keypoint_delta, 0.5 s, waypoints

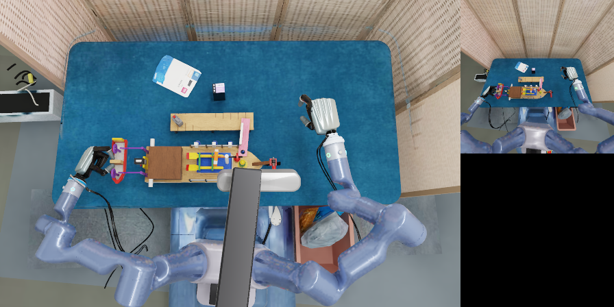R 229 1092 321, -63 74 22, -18 -42 89, 30, tips -33 83 130, -32 135 132, -28 83 92, -42 84 79, -72 98 93. L -431 1285 191, 93 38 1, -3 5 100, 12, tips 16 85 121, 12 121 122, 15 85 84, 29 85 71, 58 99 87. Camera 1422, 0 99 17, 100 0 0

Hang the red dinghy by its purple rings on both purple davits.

R500500500501502496499498504t500500500i500500500l500500500 L510504502501496490500497513i500500500
